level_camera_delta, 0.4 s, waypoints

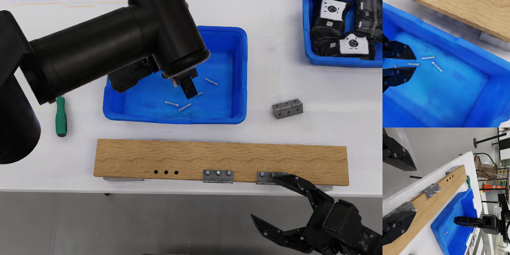R 100 756 87, -73 50 47, 54 0 84, 80. L -50 795 338, 11 99 0, -42 4 91, 14. Camera 854, -5 95 30, 100 5 0

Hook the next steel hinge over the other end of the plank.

R500500500500501500501 L499514501503504507501
